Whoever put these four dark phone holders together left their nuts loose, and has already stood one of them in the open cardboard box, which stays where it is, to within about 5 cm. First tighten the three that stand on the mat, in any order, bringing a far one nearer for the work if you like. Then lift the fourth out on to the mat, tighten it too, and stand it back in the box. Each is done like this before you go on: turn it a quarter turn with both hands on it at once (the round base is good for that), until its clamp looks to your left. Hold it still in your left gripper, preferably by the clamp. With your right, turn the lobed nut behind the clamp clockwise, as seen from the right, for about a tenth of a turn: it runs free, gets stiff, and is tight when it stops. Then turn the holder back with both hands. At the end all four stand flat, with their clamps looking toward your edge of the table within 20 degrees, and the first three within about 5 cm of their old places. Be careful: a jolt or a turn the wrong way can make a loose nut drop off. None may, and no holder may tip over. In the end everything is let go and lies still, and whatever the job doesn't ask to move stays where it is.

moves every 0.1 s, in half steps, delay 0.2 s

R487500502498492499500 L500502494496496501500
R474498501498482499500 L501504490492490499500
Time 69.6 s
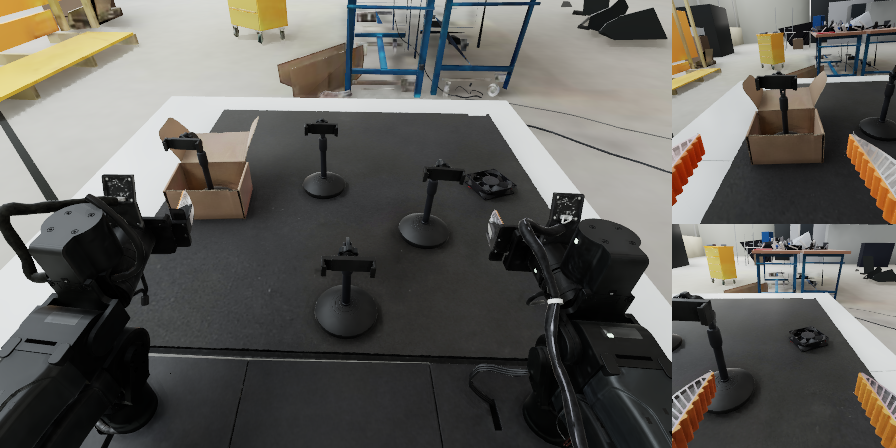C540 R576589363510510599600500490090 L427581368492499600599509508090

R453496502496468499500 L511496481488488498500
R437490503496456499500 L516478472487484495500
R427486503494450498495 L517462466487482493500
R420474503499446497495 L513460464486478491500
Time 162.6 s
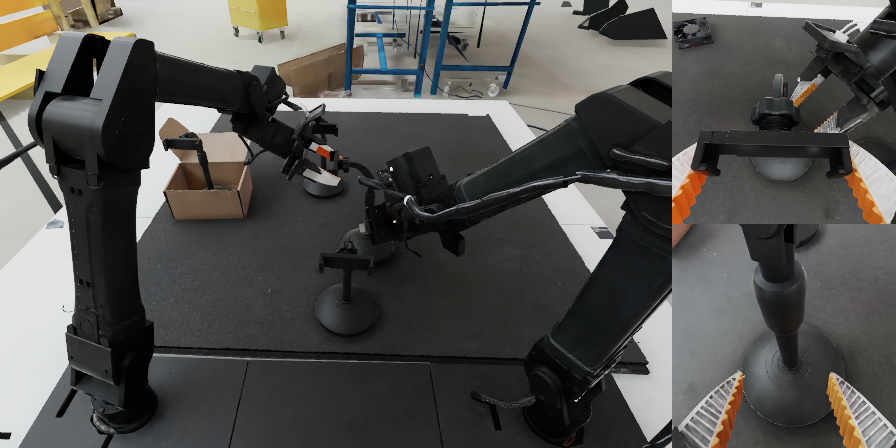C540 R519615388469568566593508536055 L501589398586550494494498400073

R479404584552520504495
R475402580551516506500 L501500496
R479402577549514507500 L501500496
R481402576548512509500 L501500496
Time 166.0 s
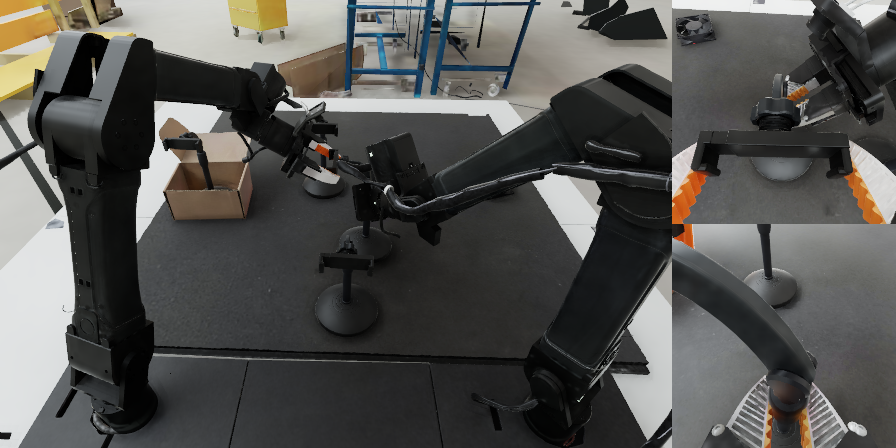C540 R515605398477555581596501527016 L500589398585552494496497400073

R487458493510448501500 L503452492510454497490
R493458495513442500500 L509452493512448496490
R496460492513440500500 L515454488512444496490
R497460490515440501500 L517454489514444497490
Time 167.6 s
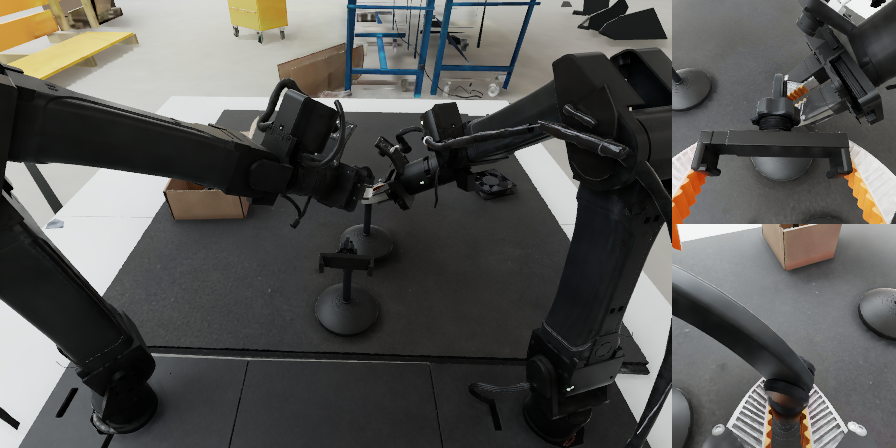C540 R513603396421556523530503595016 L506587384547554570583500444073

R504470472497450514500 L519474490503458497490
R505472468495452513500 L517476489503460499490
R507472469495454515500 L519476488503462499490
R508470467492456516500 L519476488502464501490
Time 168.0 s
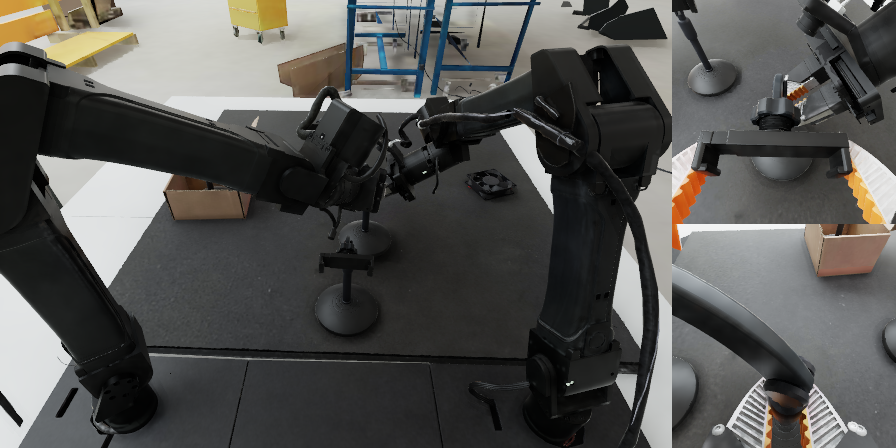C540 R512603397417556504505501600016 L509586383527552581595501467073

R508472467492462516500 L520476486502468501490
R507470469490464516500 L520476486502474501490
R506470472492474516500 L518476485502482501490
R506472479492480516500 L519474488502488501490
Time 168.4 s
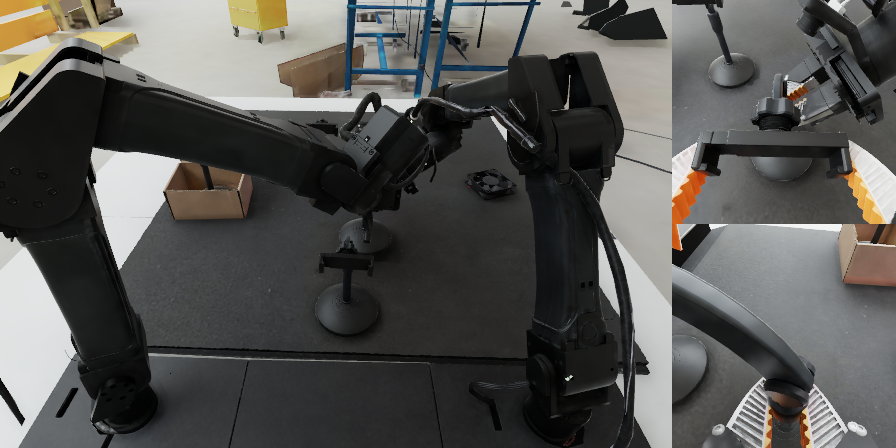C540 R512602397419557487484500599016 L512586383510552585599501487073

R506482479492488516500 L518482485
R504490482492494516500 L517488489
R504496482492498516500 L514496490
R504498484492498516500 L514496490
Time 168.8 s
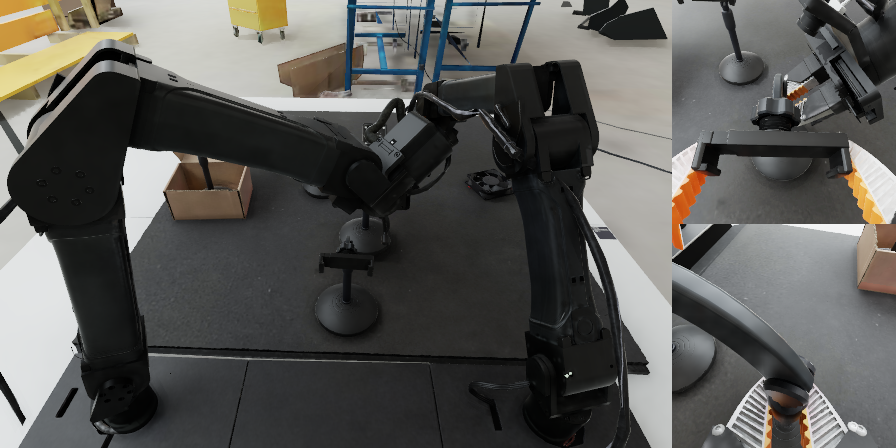C540 R512603397420557480475499597016 L513587383503551586600501496073

R504500484492500516500 L514500490
R504504484490500516500 L512506491
R504506484490500516500 L510508491
R503502486492500516500 L510504491502506501490
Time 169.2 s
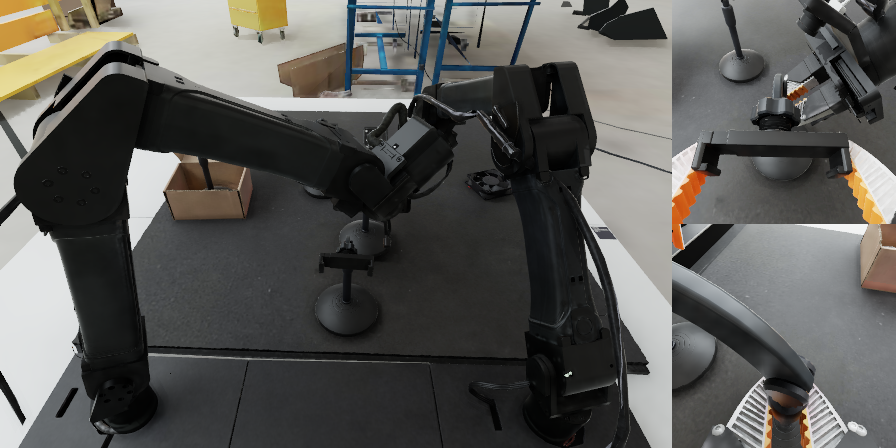C540 R512604397420556479474499597016 L513588382502551586600501497073

R503500486490500516500 L510502491502506501490
R504500484490502516500 L509502493499506502490
R504500484490502516500 L509502493499506502490
R504500484488502515500 L509502493499506502490
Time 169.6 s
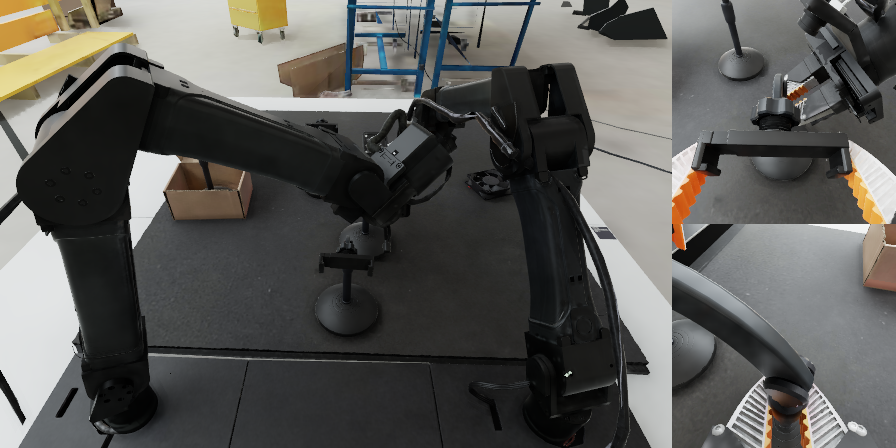C540 R512605397420556478473499596016 L513590382502551586600501497073

R504500482489502513500 L509502493499506502490
R504500482487502512500 L509502493499506502490
R504500482487502512500 L509502493499506502490
R503500486490502509500 L509502493
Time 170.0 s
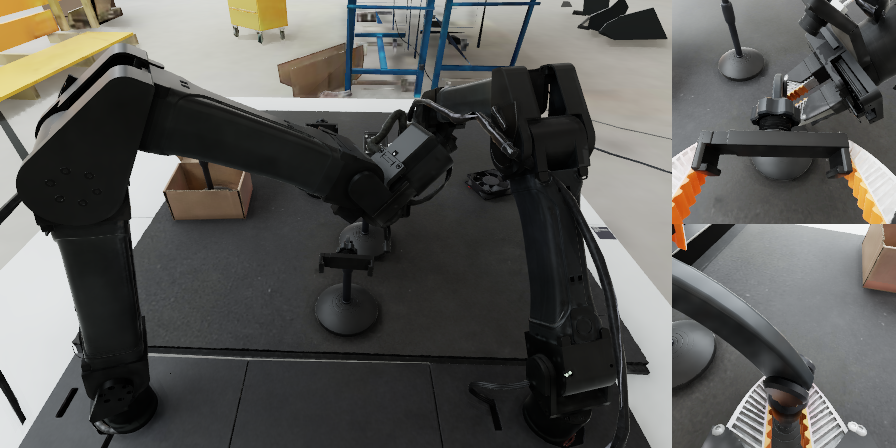C540 R512605397419555478473499596016 L513590382502551586600501497073

R502500488491500507500 L508502494
R500500487490500503500 L506500496
R500500489491500501500 L506500496
R500500489491500501500 L506500496
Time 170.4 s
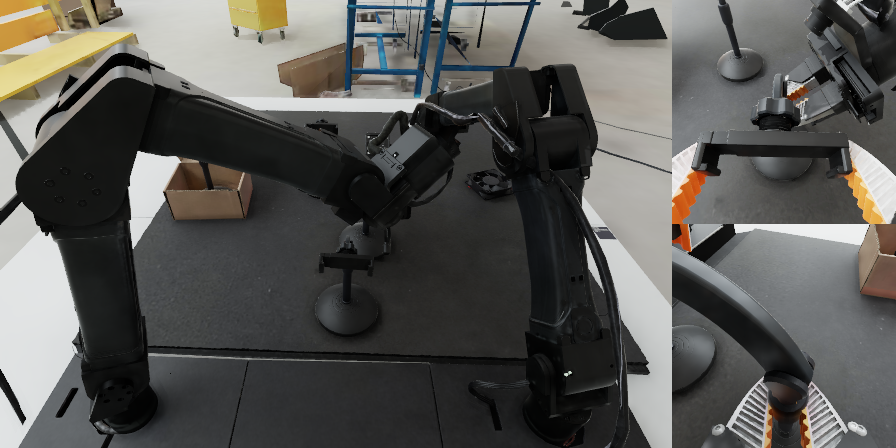C540 R513605396417551479474498597016 L514590382503550586600502495073

R500500489491500501500 L505500498
R500500489491500501500 L505500498
R500500489492500499500 L505500498
R499500491492500499500 L505500498
R499502491492500499500 L503500497
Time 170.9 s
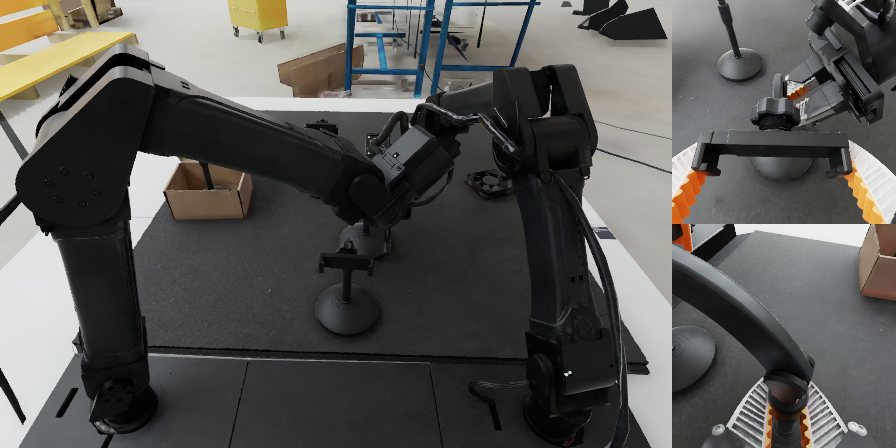C540 R513605396416550478474498596016 L514590381503550586600503495073

R499500491492500497500 L503500499
R500500494494500498500
R502500494494502498500
R502500494494502498500
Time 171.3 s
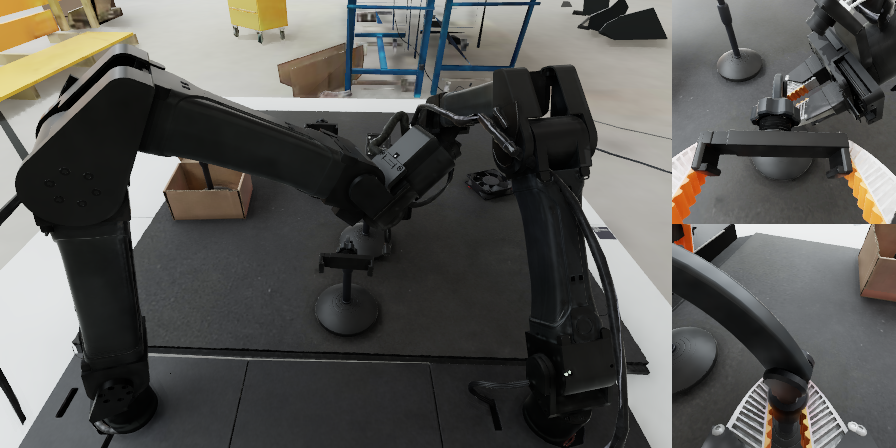C540 R513605396416549478474498596016 L514590381503550586600503495073

R502502494494502498500
R502502494495502496500
R502502494495502496500
R502502494494502498500
R501502496
R501502496
R501502496495502496534
R503502497495502496534
R512492508505504498530 L502498501
R520482528519508500511
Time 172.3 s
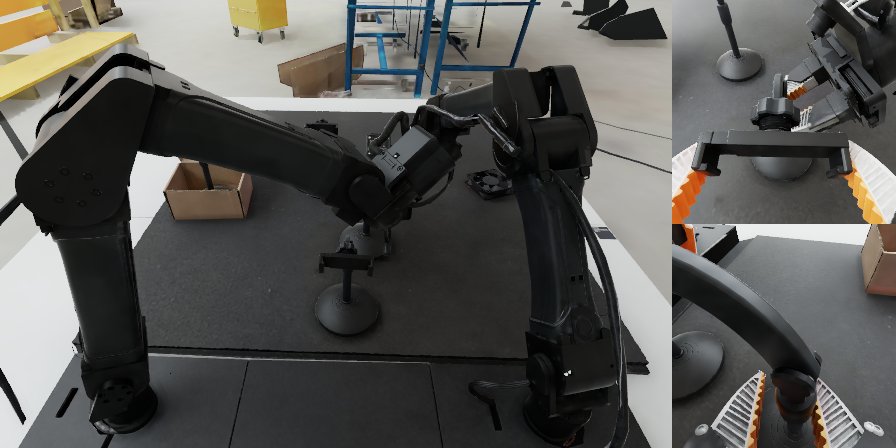C540 R513606394416549476476506597038 L514590381503550586600503495073

R535472532523516502519 L505494504502500494490
R550458537527524501514 L507490505505500491490
R553440542535528502516 L507482505505500491490
R549430547540528502509 L507472505507500492490
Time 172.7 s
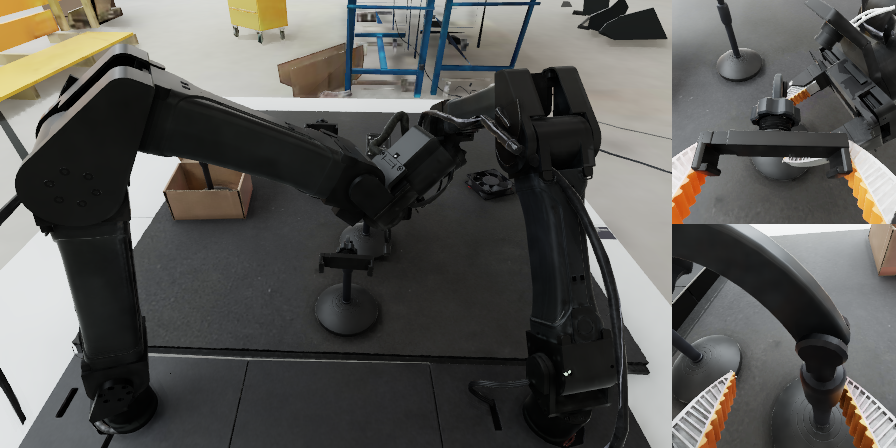C540 R517608391416548475482518597068 L514590381503550586600503495073

R533440544540520502508 L505458504505500491490
R524454540538514501500 L503444503505500493490
R512466538538506501500 L503442503505500493490
R505470538538502501500 L501432503504500495490
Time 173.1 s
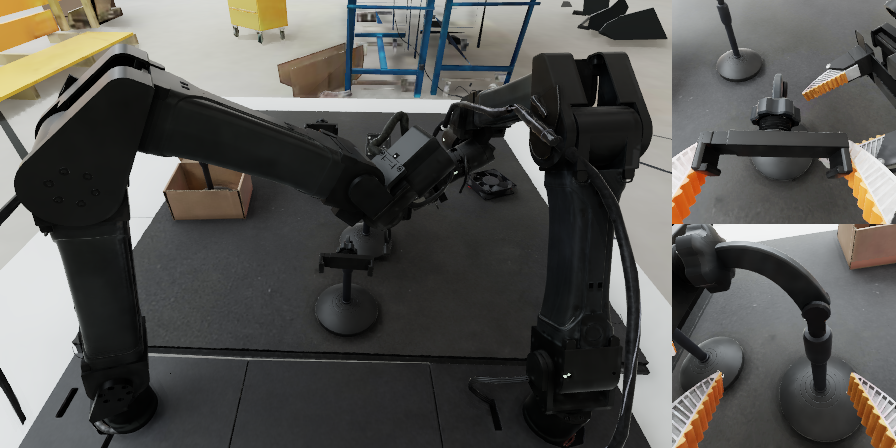C540 R524602391414549488496518598082 L514590381503550586600503495073

R503468539540500502500 L497426503506498496490
R503466539540498502500 L494420504506498496490
R504466537540498502500 L492418506508496496490
R503464539540498502500 L491418507510494495490
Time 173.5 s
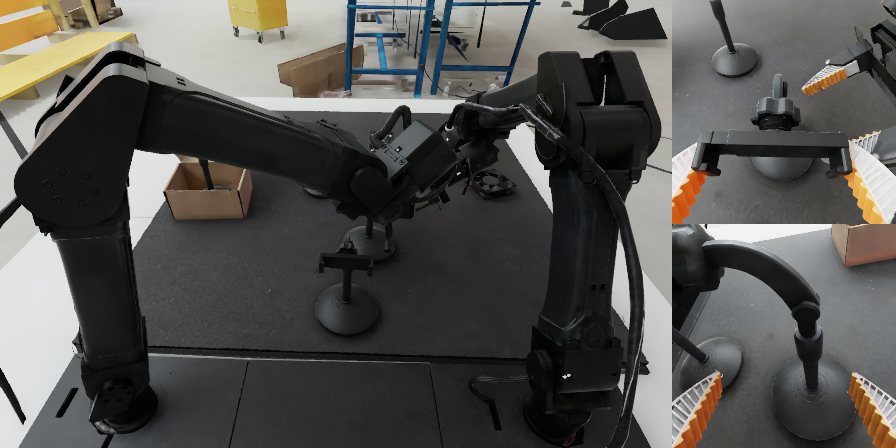C540 R525602391414549490499519598083 L515589380505554584600503492073

R502468537538498501500 L490416509513492494490
R502478530532498501500 L492412512515492493490
R499490525523498500500 L491408514515492493490
R500498519513498498500 L492410516518490492490
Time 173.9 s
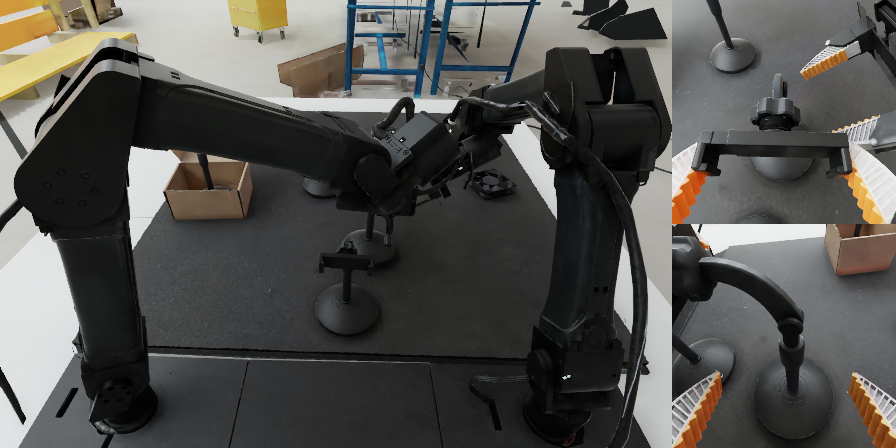C540 R526599393413550494499510600083 L516588379505558582599505490073

R500500511507498498500 L492412516520490490490
R500500506 L491414520523488489490
R501502504 L493414521523488489490
R499504502 L493414521523488489490
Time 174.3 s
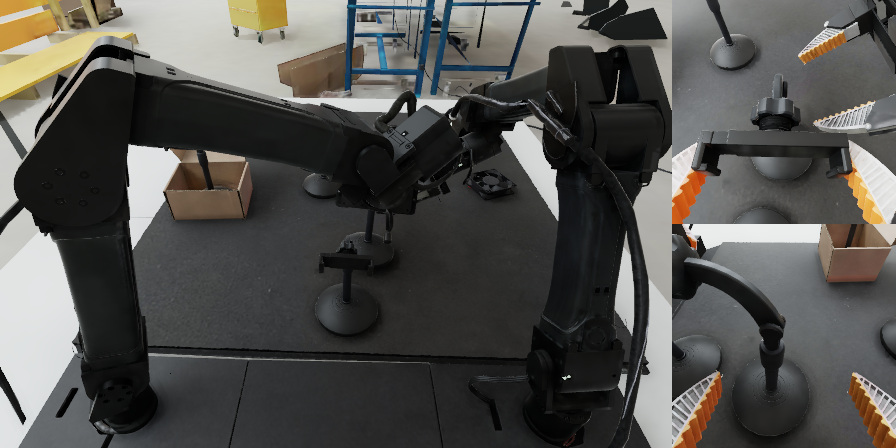C540 R526597396413550498498502600083 L516587379505560580599506489073

R500504500 L493414521523488489490
R500506500 L493420521524488487490
R499506497 L489432519522488491490
R499506497 L486446516519490494490
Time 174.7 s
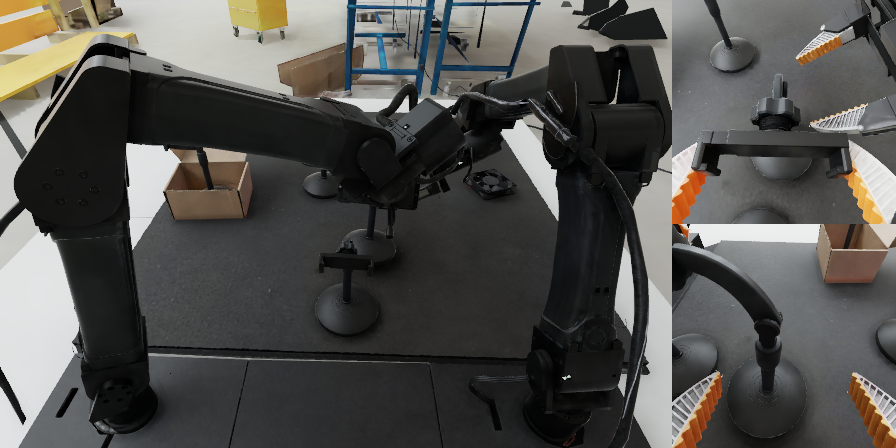C540 R526597396414550498498500600083 L516584379506559580599505489073

R499506497 L488462515516490497490
R499506497 L492478512511492498490
R499506497 L497490509509496499490
R499506496 L500496506
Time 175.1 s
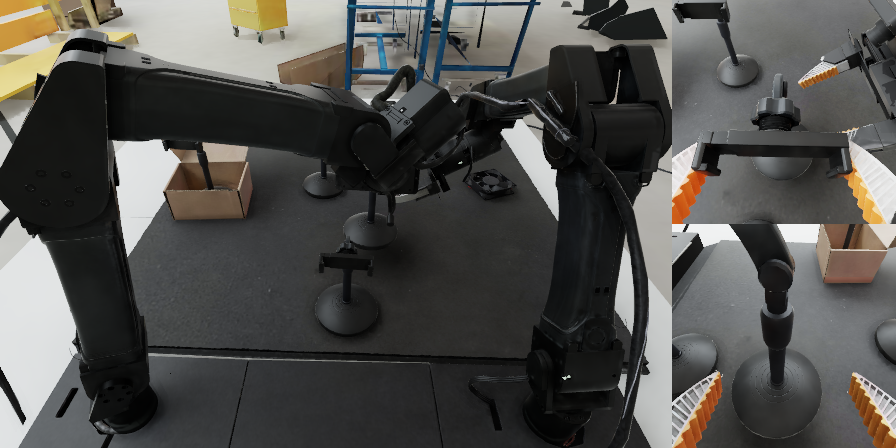C540 R526597396414550498498500600083 L515577380505554584600502492073

R501506496 L503498503
R501506498
R499506497 L498506499
R499504497 L498508499
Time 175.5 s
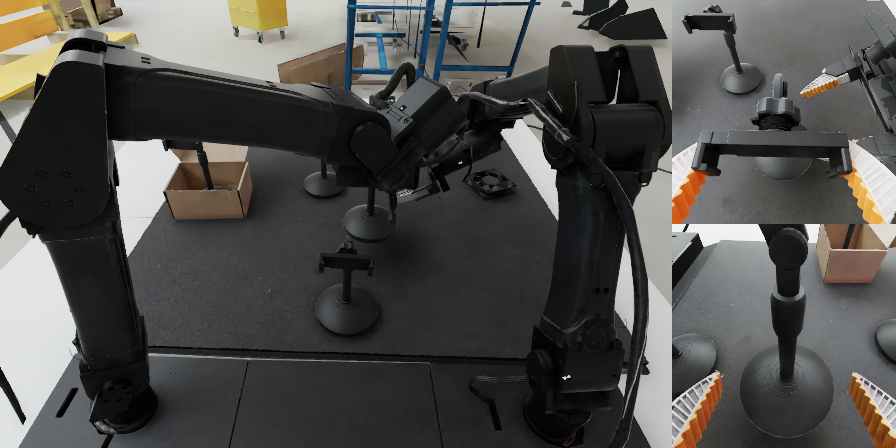C540 R526597396414550498498500600083 L515576381504551586600501494073

L496508499
L497510497
L496510499
L499508497
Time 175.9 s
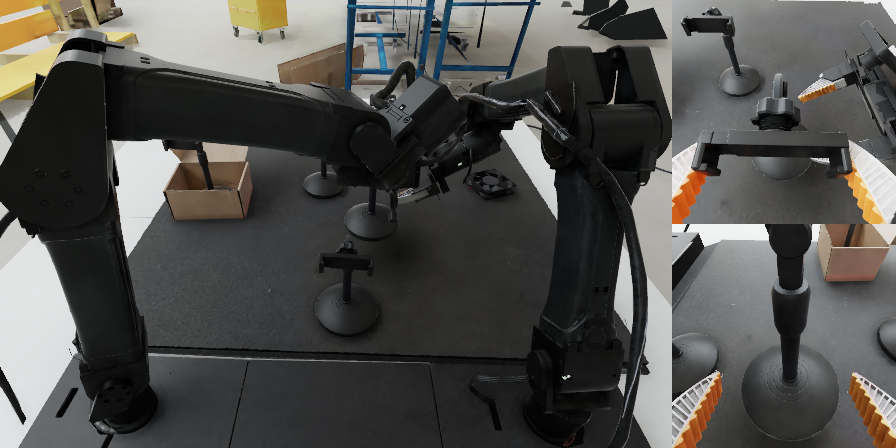C540 R526598396414550498498501600083 L515575381505550586600501494073

L499506497
hold
hold
hold
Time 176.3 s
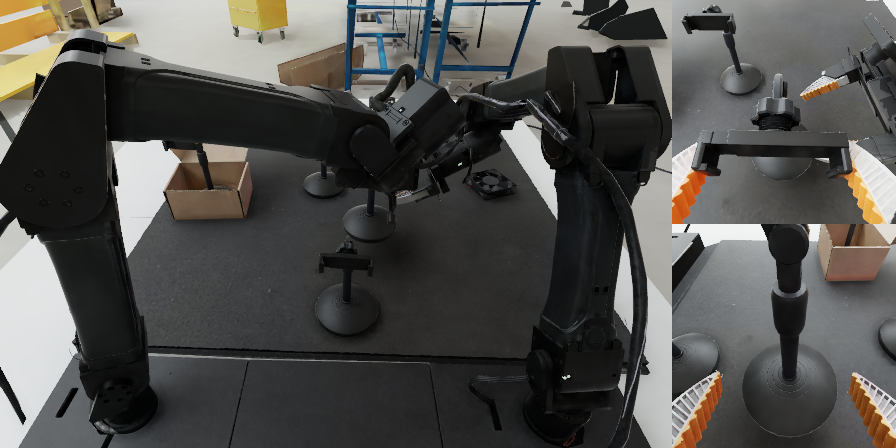C540 R526598396414550497498501600083 L515576381504551586600502494073

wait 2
R513500498503508503500
R526498499504514506500
R550500490505526510500
R569486486512536513500
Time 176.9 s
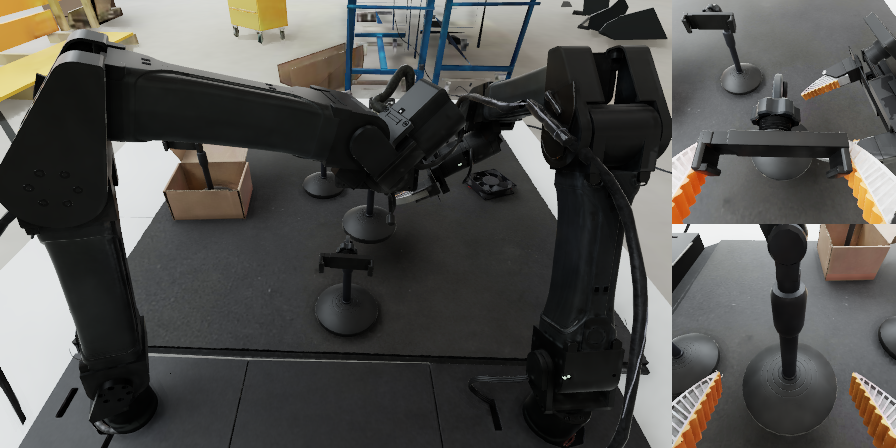C540 R526599396414550498499503600083 L515576381504551586600502494073

R578470485517540517496
R576464489522540516500
R556466497522530516500
R554474492520530516500 L511502504497500501490
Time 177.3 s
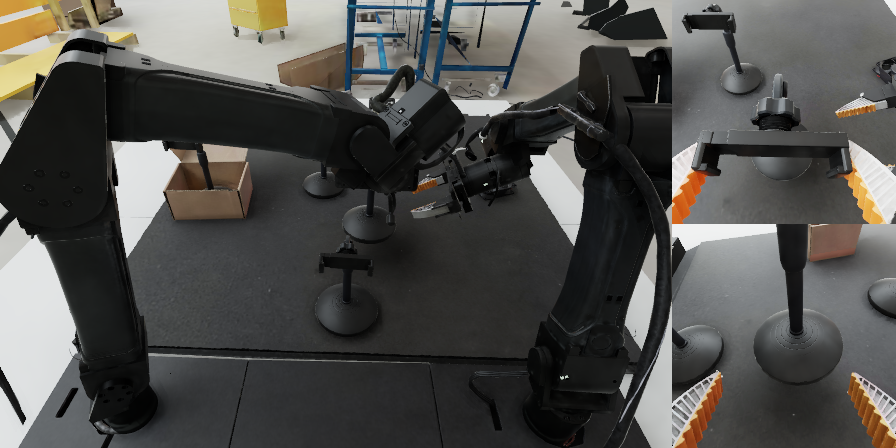C540 R539602391414549512518507598081 L515576381504551586600502494073

R560476487522532516500 L524502509
R552476487521526514500 L528502510
R561472490523530513495 L553506517
R564472489523530513495 L572520524495500507490
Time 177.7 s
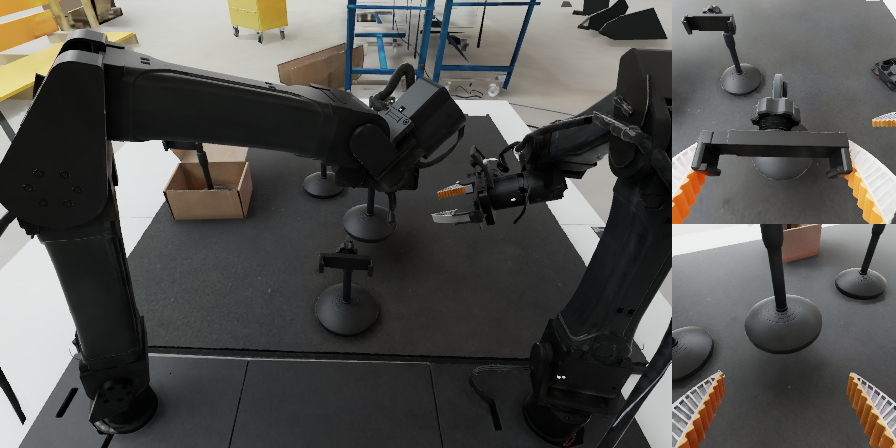C540 R549603388415544529536507593080 L515575381505550586600501494073

R552476485522526510500 L569530520494500511490
R554474485522526510500 L571536521494500511490
R554476485523526508500 L574534520494498511490
R553478483523524508500 L579530524495498509490
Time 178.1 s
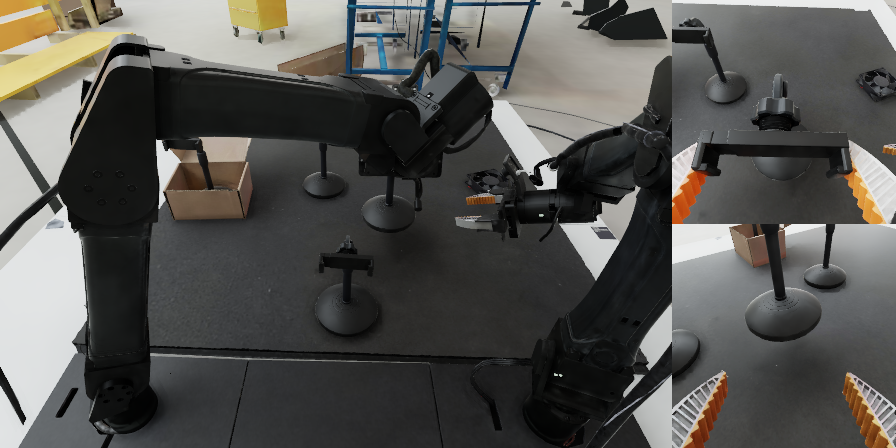C540 R561603385420540546552507585075 L525573385506550587600499494073

R557478482523526506495 L582540525495498507490
R553478483523524506495 L575550523497498509490
R544480484522520504500 L563556520497498509490
R532478488520514503500 L548566515497498509490
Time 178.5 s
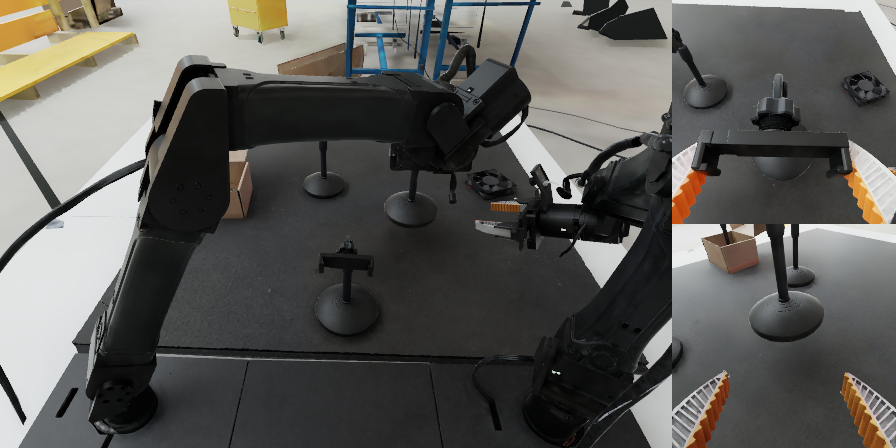C540 R570604381427535559565507576072 L538573389507550587600498493073

R520478490519510500500 L533568510497498509490
R513478492517508500500 L527566508497498508490
R507478492517504500500 L525556507498498506490
R501478496515502499500 L521552506
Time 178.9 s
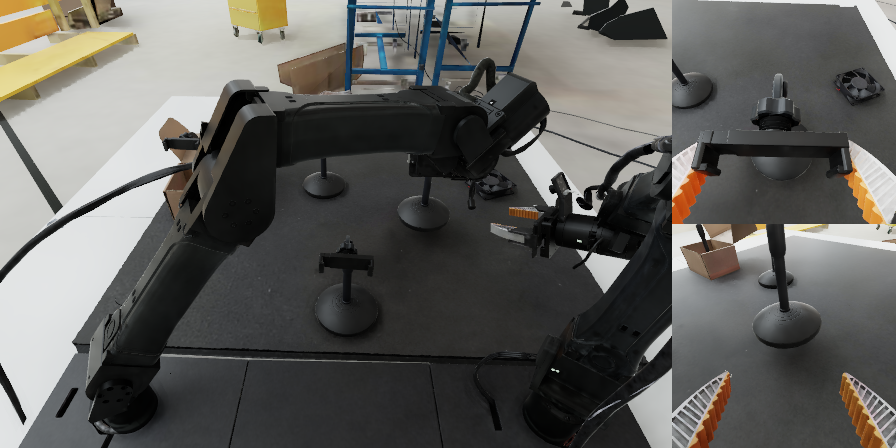C540 R577604379433532567572507569071 L544579392506550586600499493073

R499480497515500499500 L520546505
R495482496513498498500 L518544504
R495480496514498497500 L518546504
R495480496514498497500 L516554504
